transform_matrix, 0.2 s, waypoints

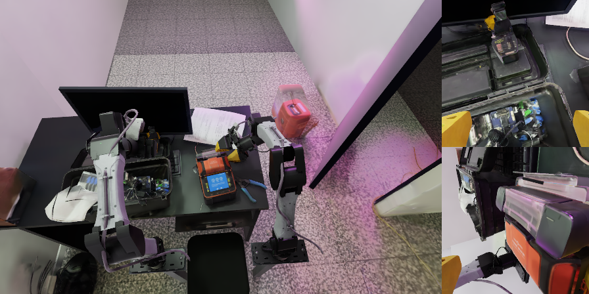R 367 -42 145, -12 88 -46, 7 -45 -89, 94. L 338 262 270, 56 -8 -83, -14 -99 0, 79. Camera -151 -8 973, 56 -2 -83, -6 -100 -1
right matrix: 0.990 0.068 -0.123 0.367 0.140 -0.453 0.881 -0.042 0.004 -0.889 -0.458 0.145; gripper: 0.094
left matrix: 0.818 -0.139 0.558 0.338 -0.113 -0.990 -0.082 0.262 0.564 0.004 -0.826 0.270; gripper: 0.079

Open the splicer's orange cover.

right matrix: 0.989 0.051 -0.141 0.364 0.149 -0.442 0.885 -0.037 -0.017 -0.896 -0.444 0.146
left matrix: 0.818 -0.139 0.559 0.338 -0.113 -0.990 -0.081 0.262 0.565 0.003 -0.825 0.270; gripper: 0.080
